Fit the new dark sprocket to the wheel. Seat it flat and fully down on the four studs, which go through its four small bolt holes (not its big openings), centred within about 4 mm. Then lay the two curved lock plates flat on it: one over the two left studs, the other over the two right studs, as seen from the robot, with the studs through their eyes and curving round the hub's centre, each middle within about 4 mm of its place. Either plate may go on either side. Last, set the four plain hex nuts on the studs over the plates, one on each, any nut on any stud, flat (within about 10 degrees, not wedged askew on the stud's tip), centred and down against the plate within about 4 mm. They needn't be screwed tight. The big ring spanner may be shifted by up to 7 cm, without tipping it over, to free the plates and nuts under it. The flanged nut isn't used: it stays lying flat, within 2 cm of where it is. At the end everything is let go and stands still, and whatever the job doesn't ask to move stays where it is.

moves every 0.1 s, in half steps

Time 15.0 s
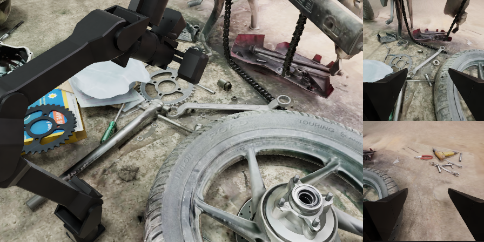C546 R656609278546566560579502439086 L501608401548564559578499438087

L459512510495482501500
L420522519488466504500
L382532529481450505500
L368538532478444505500
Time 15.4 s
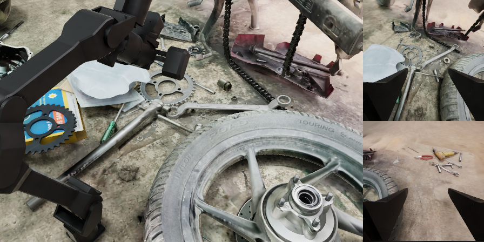C546 R656609278546566560579502439086 L484612405531571563591496459086

L359542531478442505500
L362540531480442506500
L362544524478440505500
L360546518479440504500
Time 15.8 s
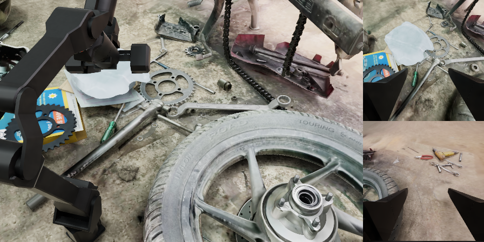C546 R656609278546566560579502439086 L456621411503581558600497500086

L362552507480440502500
L366558498481442500500
L368564485482442499500
L369566477484442495500
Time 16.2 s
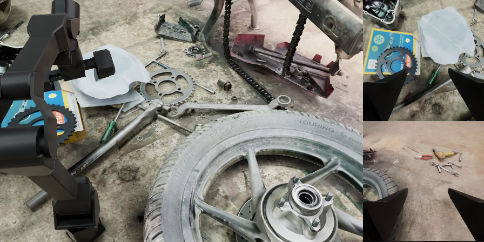C546 R656609278546566560579502439086 L430632409482588544592499540086

L376570465487444494500
L380574459487444494500
L396568460490452494500
L410556464491458495500
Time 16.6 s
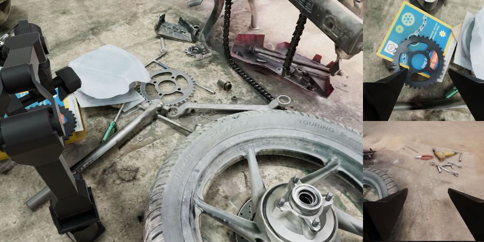C546 R656609278546566560579502439086 L409645403472591529573500568086

L450532479495476497500
L485510493498492499500
hold
hold
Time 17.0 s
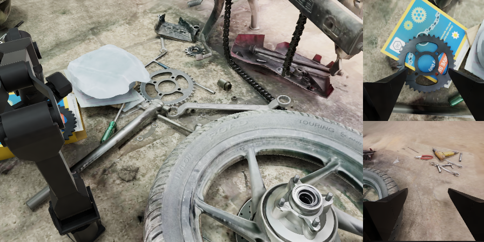C546 R656609278546566560579502439086 L403649400471592525566501575086

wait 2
L488526512501502505500
L478554521500502507500
L480566518499500506500
L485558510
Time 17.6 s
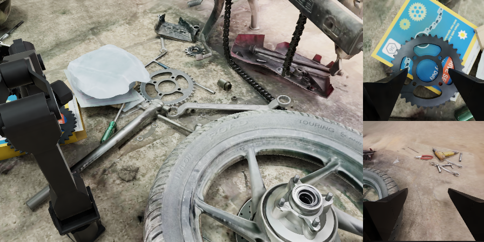C546 R656609278546566560579502439086 L400658403468591525566503575086

L493538503
L499522502
L500508500500500500460
L500504500500500500460
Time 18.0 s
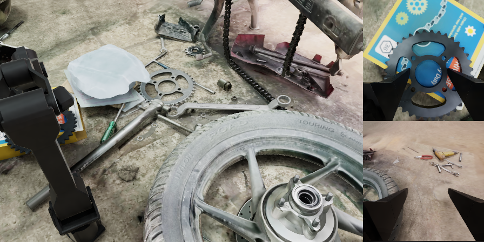C546 R656609278546566560579502439086 L399662403467591525566503575076

L500500500500500500460
L502500501500502500460
L502500501500502500460
L500502500500500500460
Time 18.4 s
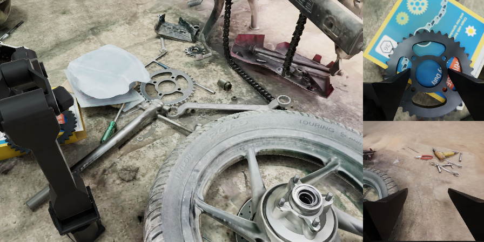C546 R656609278546566560579502439086 L399662403467591525566503575075

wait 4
L502460501
L502420501
L524386515502516501490
L548376522504530500490
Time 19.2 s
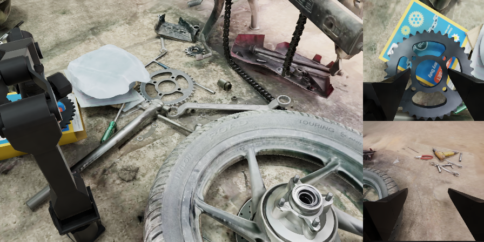C546 R656609278546566560579502439086 L401651404468592524568504573075

L585398530503552499490
L605420538501564498490
L618436537501572498490
L618438532501570498490
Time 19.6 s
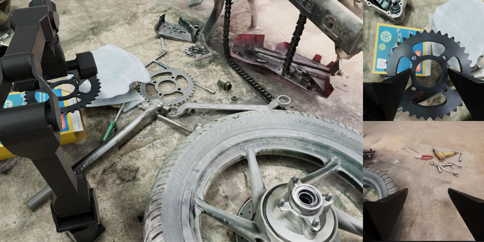C546 R656609278546566560579502439086 L424633411486593535595502532075

L619448521501570498490
L618454511501570498490
L619464497501570498490
L619470488503570499490
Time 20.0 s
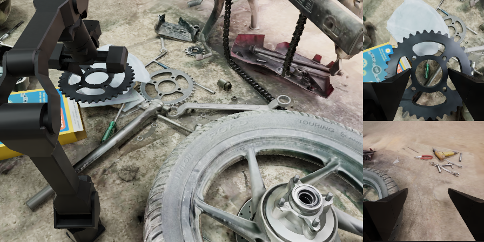C546 R656609278546566560579502439086 L448626412505593536599501484075

L620476479503570499490
L621478475503570499490
L619482467503572499490
L615486460503572499490
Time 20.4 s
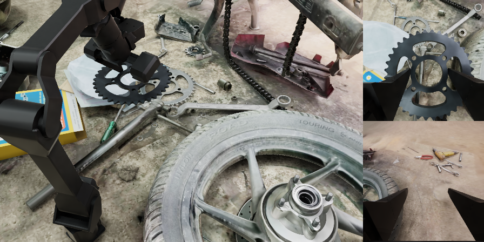C546 R656609278546566560579502439086 L472623406523593529578500438075

L611486453503570499490
L607486448503570499490
L600488436503570499490
L594490431501572498490
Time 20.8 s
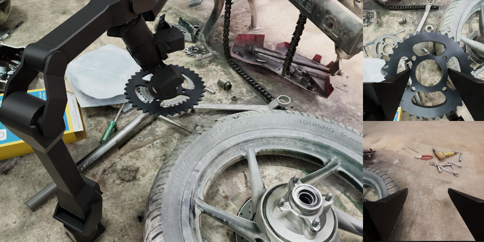C546 R656609278546566560579502439086 L492622395534593514539500408075

L587492422501570498490
L584494415504570498490
L579496408504570498490
L575496403503572499490
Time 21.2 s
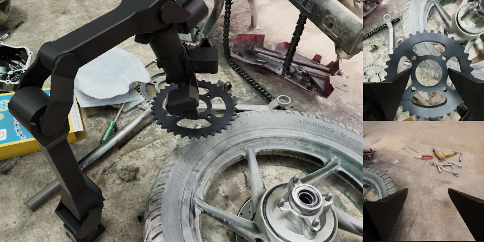C546 R656609278546566560579502439086 L509622377537593496490500400075

L573496399501572498490
L571496398501570498490
L566496407501564498490
L561496415503558499490
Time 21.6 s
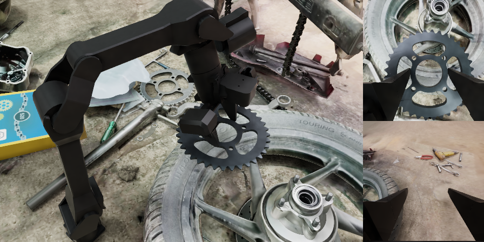C546 R656609278546566560579502439086 L523622358531593480446500416075

L534496455501532498490
L510496487501510498490
L498494503
L499494502
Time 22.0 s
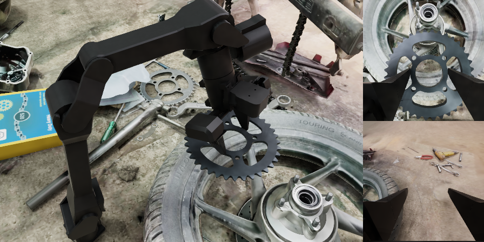C546 R656609278546566560579502439086 L526623354528593477437500422075

L500494500
L501494503
hold
hold
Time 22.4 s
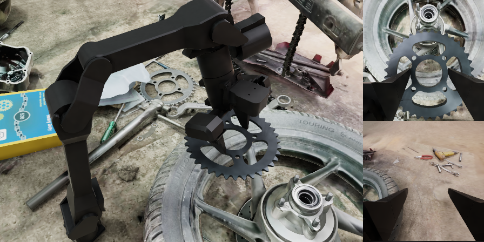C546 R656609278546566560579502439086 L526622354529593477438500422075

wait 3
L529500475
L556504454
L582508431498498499490
L594508422
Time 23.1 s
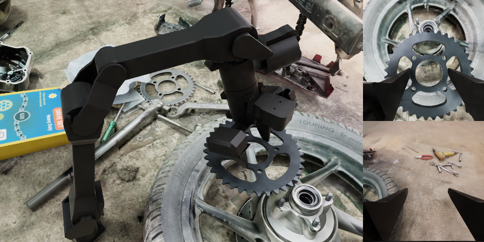C546 R656609278546566560579502439086 L537623344530593477438500421075

L598508419
L598508419500498500490
L583514433
L570518447
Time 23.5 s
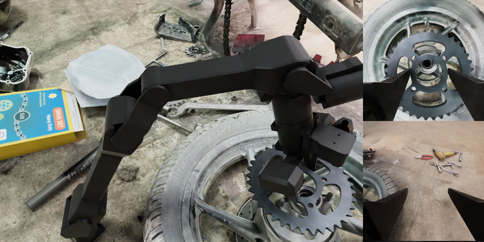C546 R656609278546566560579502439086 L556626329530593478439500421075

L537514473
L513504494
hold
hold
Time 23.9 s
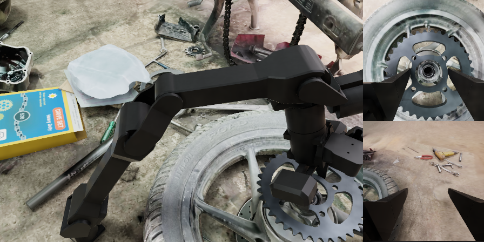C546 R656609278546566560579502439086 L559627327530593478439500420075

hold
hold
hold
L498512499
L498520499497498501490
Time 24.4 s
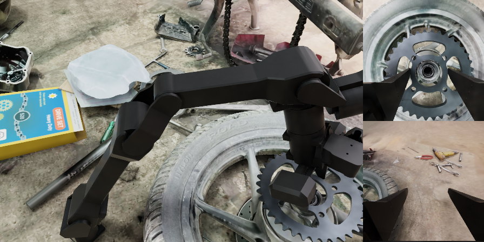C546 R656609278546566560579502439086 L559628327529593478439500420075

L498522499
L500516500
L501512498
L501512498
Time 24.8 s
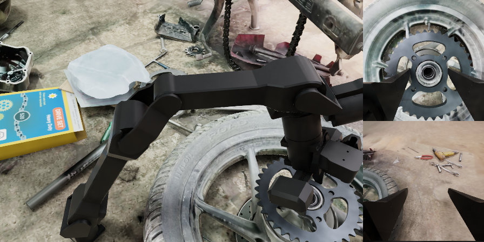C546 R656609278546566560579502439086 L558632327529593477440499420075

L500514500
L500516500
L500516500
L500516500
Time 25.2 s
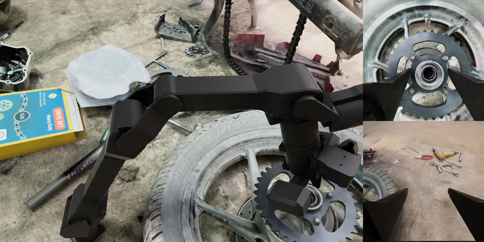C546 R656609278546566560579502439086 L558635327529593477440499420075

L502508501
hold
hold
hold
hold
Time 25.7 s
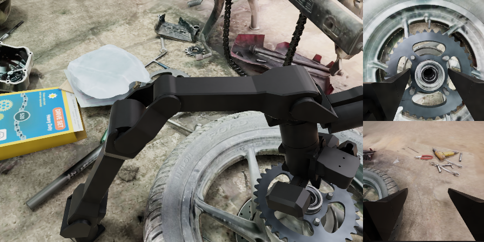C546 R656609278546566560579502439086 L558635327529593477440500420075

L500500500500500500514
L500500500500500500513
L500500500500500500512
hold
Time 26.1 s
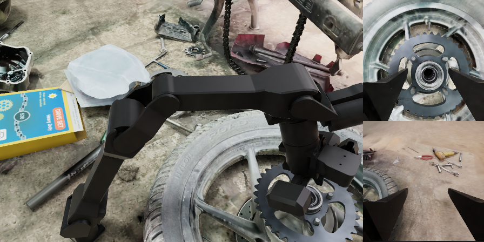C546 R656609278546566560579502439086 L559634327531592477440500420085

L493470508502496501500
L489436514500492500500
L462442554498466499500
L439470589498444499500
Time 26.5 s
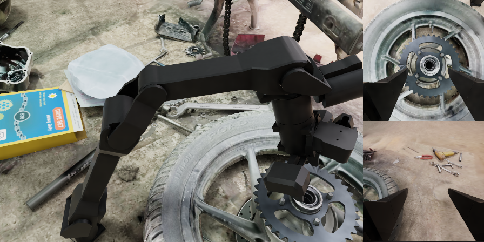C546 R656609278546566560579502439086 L554625334535592481452500412085

L427492608499432502500
L427492608500434500500
L424504606498438499500
L423516608498440499500
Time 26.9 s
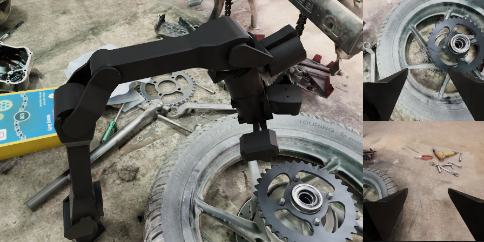C546 R656609278546566560579502439086 L539624356539592499496501400085

L423528603498446499500
L424536601499450502500
L425546597499454502500
L424556594499458502500
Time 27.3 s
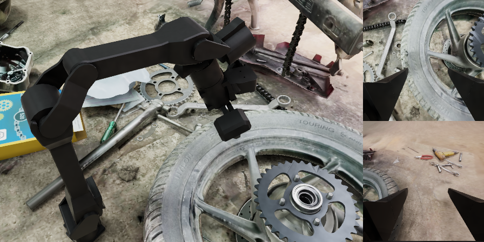C546 R656609278546566560579502439086 L524631376537592512530500405085

L425558593500460500500
L425558593500460500500
L425556593499460502500
L422558593499460502500
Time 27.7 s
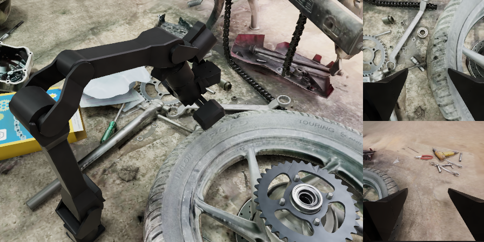C546 R656609278546566560579502439086 L511641392534592521552500415085

L424558594499460502500
L425558593499460502500
L434552582499464502500
L442546568499468502500
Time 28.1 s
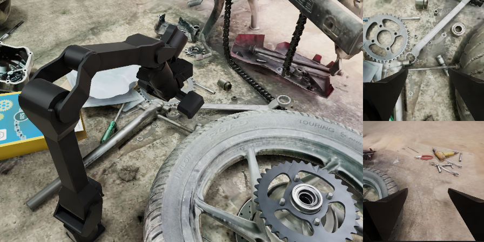C546 R656609278546566560579502439086 L495653412525592529575501434085

L471526536500484500500
L488510512
hold
hold
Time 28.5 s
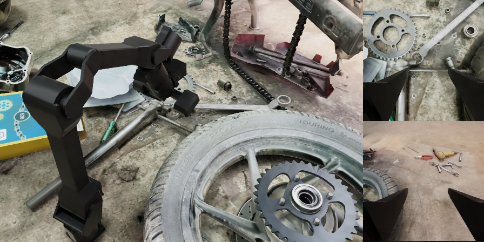C546 R656609278546566560579502439086 L493655415523592531578501438085

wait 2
L525506513499522502489
L549512527499546502489
L564516534500560500484
L562518533499562502492
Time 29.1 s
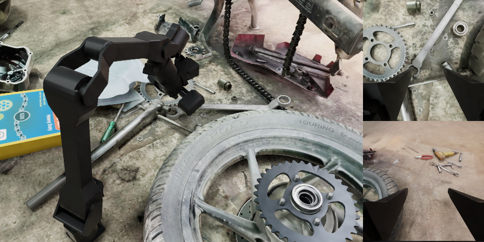C546 R656609278546566560579502439086 L502658420531593521556500417061

L563518536501560503481
L563516536502562501495
L561518535500560500481
L560518532499558502500
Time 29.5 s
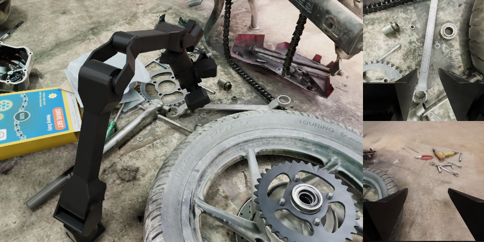C546 R656609278546566560579502439086 L512661426537593508522500402043

L535510519500534500493
L513502506500512500509
hold
hold
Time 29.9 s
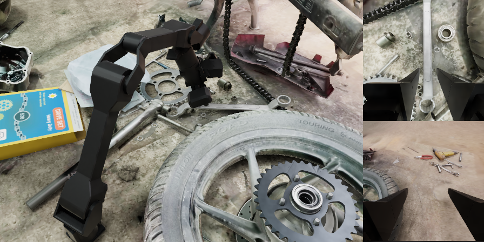C546 R656609278546566560579502439086 L517663429537593502507499400036

hold
hold
L497514501503500499500
L497528501
L498536499
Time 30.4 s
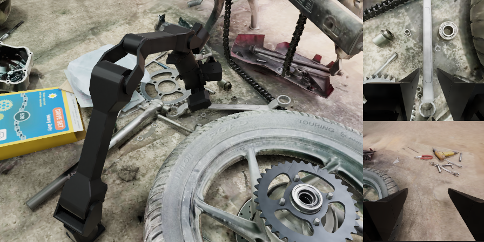C546 R656609278546566560579502439086 L517665428537593503507500400036

L499532502
L502520501500500500465
L500506500500500500465
L501500498500500500479
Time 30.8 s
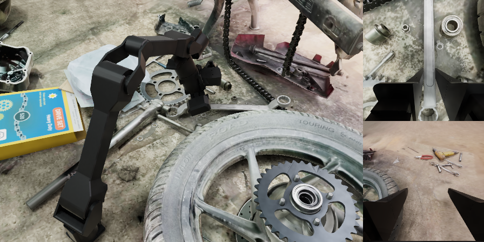C546 R656609278546566560579502439086 L516670429537593503507501400019

L501500498500500500483
L501500498500500500483
L500500500500500500483
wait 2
L503492499
L503482499498502499490
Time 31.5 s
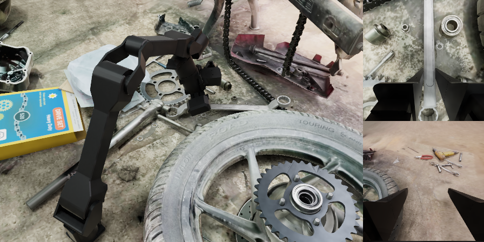C546 R656609278546566560579502439086 L516669428537593503507500400019

L503484502
L502490504
L499494509
L496494514
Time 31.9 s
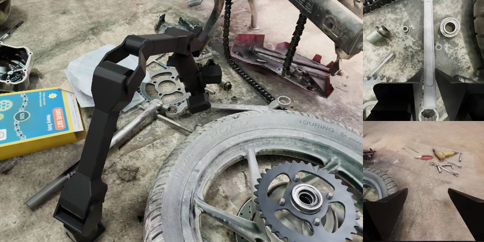C546 R656609278546566560579502439086 L516668428537593502507499400019

L492492521
L490488529
L484490537
L480494544
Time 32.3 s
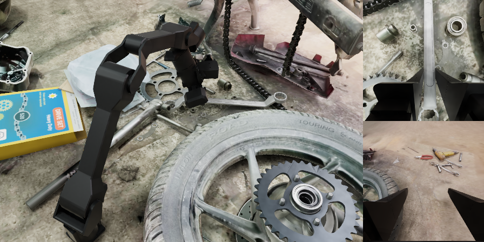C546 R656609278546566560579502439086 L514667434537593501507499400018

L480496544501502498490
L481496542
L486496534
L489498526
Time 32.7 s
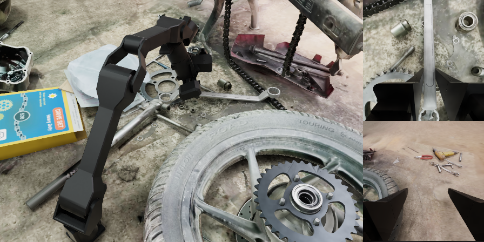C546 R656609278546566560579502439086 L511667441537593501505499400018

L494500513
L497506505
L499506502
L498506503
